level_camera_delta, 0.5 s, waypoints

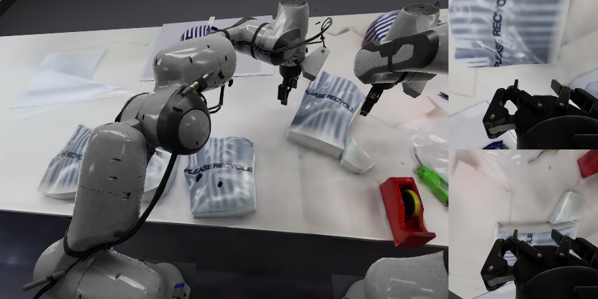R 413 708 578, 1 100 2, -61 2 -79, 88. L 152 703 655, 5 100 -3, -51 0 -86, 88. Camera 838, -11 84 53, 99 13 0

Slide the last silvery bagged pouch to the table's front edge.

R504499496498498501500 L504509502500496501499
